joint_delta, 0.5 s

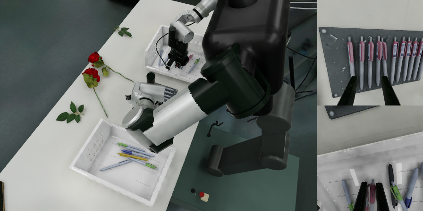R joints -39 -62 61 -98 -50 58 -113, 252 -281 49, 0 0 -100, 97 -25 0, 14. L joints -59 41 -77 -94 43 53 14, 285 67 60, 11 -22 -97, -3 -98 22, 45. Camera 38 609 1007, 19 -52 -84, -94 -35 0

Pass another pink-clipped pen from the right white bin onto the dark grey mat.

R500500500500500500500486 L669672716248708252664502
